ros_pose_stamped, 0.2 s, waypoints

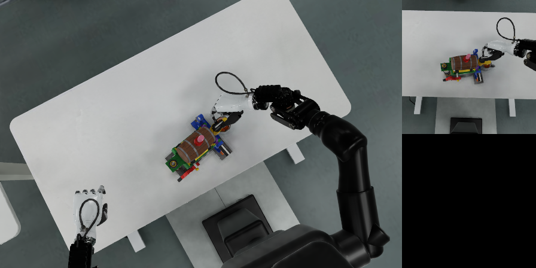R 459 -82 147, -45 79 -41, 89 44 -13, 14, tips -66 137 177, -68 168 194, -65 125 143, -84 131 131, -103 137 120. L 417 345 254, 3 -38 -92, 92 -35 18, 28, tips 38 113 195, 41 174 210, 45 124 155, 66 127 146, 87 134 139. Camera 343 54 1395, 9 -5 -99, -48 -88 0
right_pose: {position: {x: 0.4592, y: -0.0818, z: 0.1468}, orientation: {x: -0.473, y: -0.696, z: -0.237, w: 0.486}}
right_gripper: {position: 0.0142}
right_thumb: {thumb_x: -0.0663, thumb_y: 0.1374, thumb_z: 0.1768}
right_index: {index_x: -0.0678, index_y: 0.1684, index_z: 0.1945}
right_middle: {middle_x: -0.0653, middle_y: 0.1250, middle_z: 0.1426}
right_ring: {ring_x: -0.0839, ring_y: 0.1311, ring_z: 0.1307}
right_little: {little_x: -0.1026, little_y: 0.1373, little_z: 0.1196}
left_pose: {position: {x: 0.4171, y: 0.3451, z: 0.2536}, orientation: {x: 0.817, y: 0.542, z: -0.094, w: 0.171}}
left_gripper: {position: 0.0285}
left_thumb: {thumb_x: 0.0383, thumb_y: 0.1127, thumb_z: 0.1950}
left_index: {index_x: 0.0415, index_y: 0.1744, index_z: 0.2097}
left_middle: {middle_x: 0.0455, middle_y: 0.1242, middle_z: 0.1545}
left_ring: {ring_x: 0.0663, ring_y: 0.1272, ring_z: 0.1456}
left_little: {little_x: 0.0868, little_y: 0.1339, little_z: 0.1393}

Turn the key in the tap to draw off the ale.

right_pose: {position: {x: 0.4589, y: -0.0816, z: 0.1458}, orientation: {x: -0.512, y: -0.665, z: -0.254, w: 0.480}}
right_gripper: {position: 0.0000}
right_thumb: {thumb_x: -0.0663, thumb_y: 0.1375, thumb_z: 0.1768}
right_index: {index_x: -0.0679, index_y: 0.1682, index_z: 0.1945}
left_pose: {position: {x: 0.4172, y: 0.3449, z: 0.2538}, orientation: {x: 0.817, y: 0.542, z: -0.094, w: 0.171}}
left_gripper: {position: 0.0338}
left_thumb: {thumb_x: 0.0383, thumb_y: 0.1128, thumb_z: 0.1950}
left_index: {index_x: 0.0415, index_y: 0.1740, index_z: 0.2096}
